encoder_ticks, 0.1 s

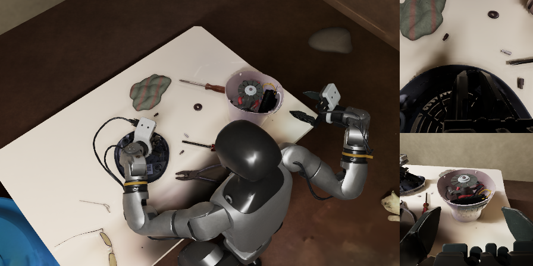R joints 49 -28 -93 -29 60 45 73, 98 -314 180, 93 24 -29, 24 -97 -4, 82. L joints -55 43 -30 2 -33 52 -44, 359 33 46, 35 -72 -60, -90 -44 1, 15. Camera -257 392 1210, 39 -35 -85, -66 -75 0
2605,1729,991,1717,2729,2560,2882,82,1419,2538,1708,2072,1673,2641,1543,15

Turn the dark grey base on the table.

2605,1729,991,1717,2729,2560,2882,82,1435,2495,1786,2025,1644,2757,1693,0
